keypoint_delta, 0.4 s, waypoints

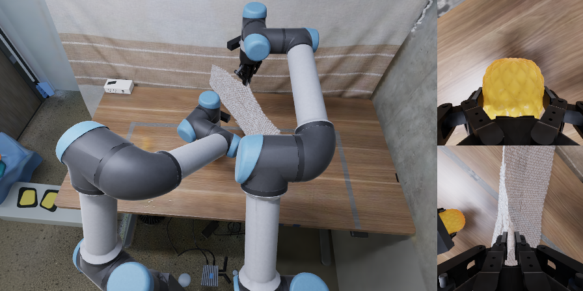R 112 736 830, -1 100 0, 78 0 63, 9. L -32 965 668, 1 100 0, 85 0 -53, 73. Camera 1046, 0 82 57, 100 0 0

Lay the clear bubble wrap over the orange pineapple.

R500500500507500506493500494 L500524500466500521534500479
